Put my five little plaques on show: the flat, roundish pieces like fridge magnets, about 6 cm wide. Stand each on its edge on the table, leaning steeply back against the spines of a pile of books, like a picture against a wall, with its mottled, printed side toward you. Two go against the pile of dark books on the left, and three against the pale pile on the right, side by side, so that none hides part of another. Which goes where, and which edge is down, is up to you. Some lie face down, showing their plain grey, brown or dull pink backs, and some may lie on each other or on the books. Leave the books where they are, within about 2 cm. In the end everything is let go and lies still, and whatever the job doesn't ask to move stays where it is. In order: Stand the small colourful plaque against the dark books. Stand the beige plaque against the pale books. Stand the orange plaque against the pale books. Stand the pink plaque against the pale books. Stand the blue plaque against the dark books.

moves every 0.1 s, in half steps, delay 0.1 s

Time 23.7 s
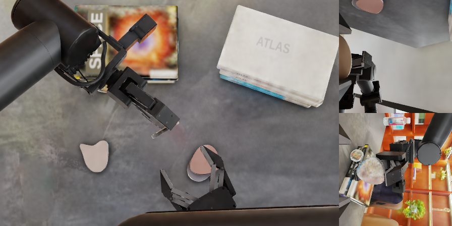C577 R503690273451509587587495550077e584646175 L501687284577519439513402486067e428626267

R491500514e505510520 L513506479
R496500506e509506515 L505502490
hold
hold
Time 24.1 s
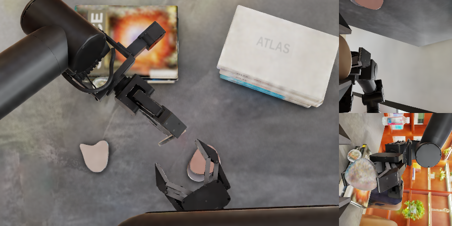C577 R502690276451508587587495550077e583648178 L504688281576518438513402486067e429627266

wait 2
R500500508
R499500514
R495496522
R492496528
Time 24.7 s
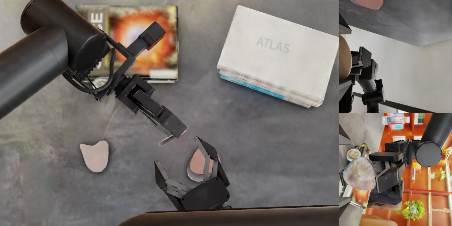C577 R501690277451509586587495550077e583648179 L504688281576518438513402486067e429627266

R493494526502500500495e508510529
R493494522502500500495e512510529
R491496512
R494496508
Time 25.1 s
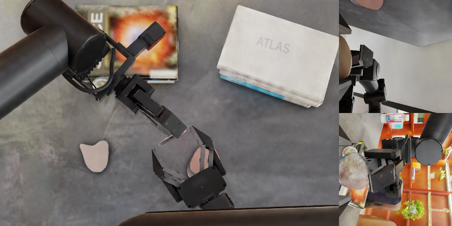C577 R500690282451508587587495550072e584650183 L504688281576518438513402486067e429627266

R498498504500500500469
R498498502500500500469
R498498502500500500478
R500498502500500500489
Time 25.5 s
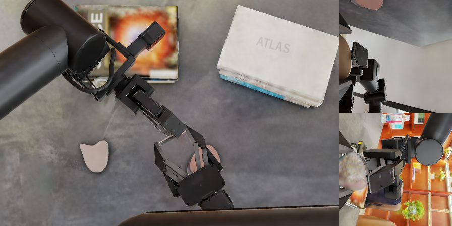C577 R499690282451509586586495550053e584650184 L504688281576518438513402486067e429627266

R500498502500500500489
R500498500500500500489
hold
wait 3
L500500498500500500514
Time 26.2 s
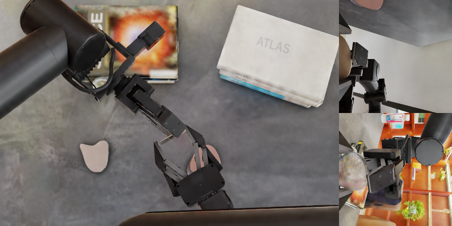C577 R499690282451509587586495550053e584650184 L504688281576518438513402486067e429627266

L500500498500500500514
L500500500500500500511
hold
hold
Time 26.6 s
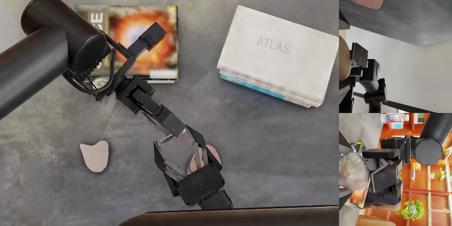C577 R499689283451508587586495550053e584650183 L504688281576518438512402486079e429627266

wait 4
R511500485 L483494521
R522500471 L466490540
R547514483492514502490 L476504539511496511500
R570526504486524503490 L495520524523494521500
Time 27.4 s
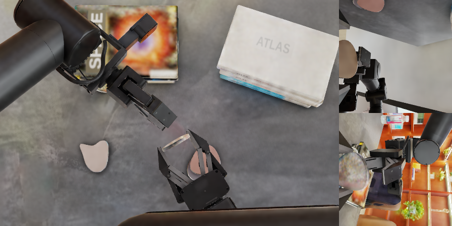C577 R502690280452509587587495549053e586649182 L500687286576520438514402485079e428626267

R579532517484528505490e509492488 L514526503531492524500
R581536523486530503490 L525534487537490526500
R581536525484530503490 L531536476534490528500
R581538525484530505490 L531538476534490528500
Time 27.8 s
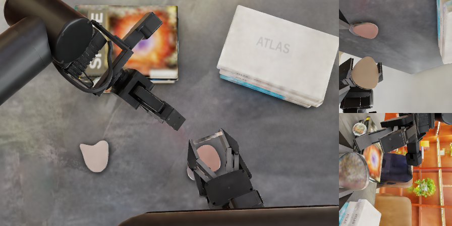C577 R518696283469518594595503531053e587647179 L502695287572549452535414464079e423627263

R581534525484530505490 L533538476535492526500
R583536525484532503490 L534538474534492528500e488530461
R583532527484532503490 L536538472534492528500e496528466
R581532527484530505490e505504510 L532542474534492528500
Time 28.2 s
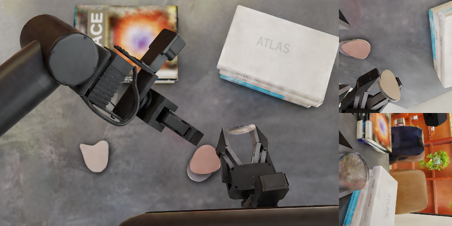C577 R535704288489528595599508509053e586647177 L509703284561575474556436447079e420634255

R581532527486530505490e509506517 L534542470534492528500
R580532529486530503490 L540540468534492528500
R581534527484530503490 L542538468534492528500
R581532527486530503490 L542540464532492528500
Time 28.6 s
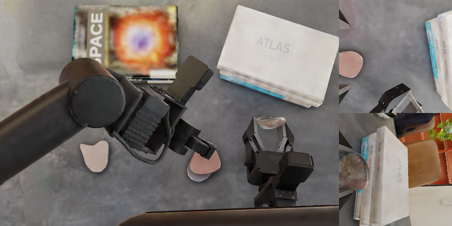C577 R551711293509540591598511486053e586648179 L513712282542591502572468438079e423641248

R573526526488528503490 L540536466529494524505
R563524524488524503490e508510529 L536532466525496519505
R545516519492518504490e516506527 L527522476517496515500
R531510516496510502490 L521516477511498511500
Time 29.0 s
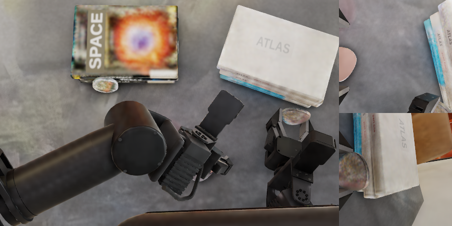C577 R565717297524549584593512467053e585649182 L519719279525594523579495438083e431648241

R514506507 L513510489506498504500
R508502502 L507504488
L502500496
hold
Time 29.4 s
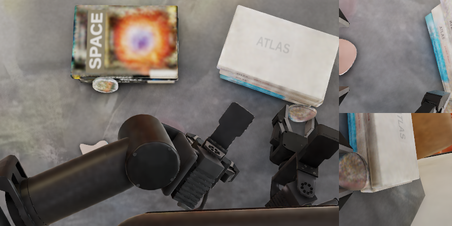C577 R568718298526550583592512463053e586650185 L521720277521594527579500439083e434650239

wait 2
R502502504
R506506508
R504504508
R501504510500500498490
R503506510e515504521
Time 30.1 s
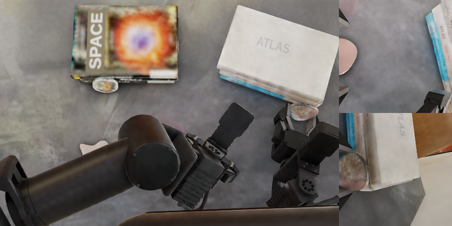C577 R569719300527550582592512463053e586650186 L521720277521594527579500439083e434650239

R502504508e517502519
R500504508
R498506508
R500506506
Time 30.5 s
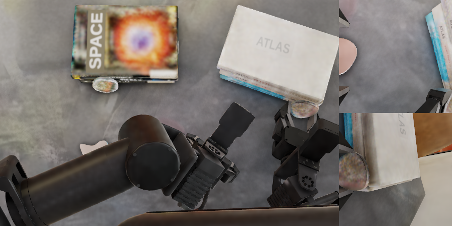C577 R570720301527550582592511463053e588651189 L521720277521594527579500439083e434650239

R498504504
R498504502
R496504502e507500510
R496504504e509500513
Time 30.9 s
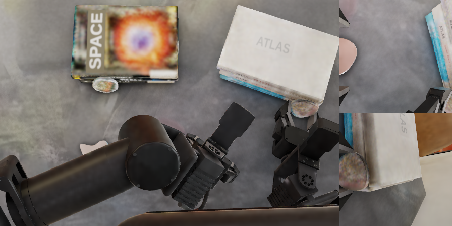C577 R570721302527550582592511463053e588651190 L521720277521594527579500439083e434650239

R498504504
R498504502
R498506502
R498508502
